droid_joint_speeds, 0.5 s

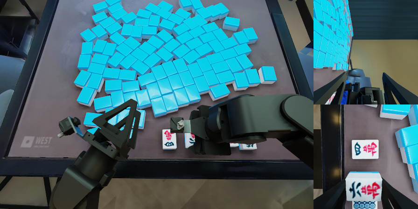R joints -59 10 69 -55 -49 49 58, 501 23 56, 1 37 -93, 100 -1 0, 50. L joints 13 -8 1 94 98 16 -31, 532 158 168, 85 -52 2, -2 1 100, 61. Camera 418 111 485, 37 0 -93, -1 -100 -1

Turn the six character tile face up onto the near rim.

[0.02, -0.10, 0.03, 0.13, 0.10, -0.01, 0.06, 0.61, 0.00, 0.00, 0.00, 0.00, 0.00, 0.00, 0.00, 0.39]
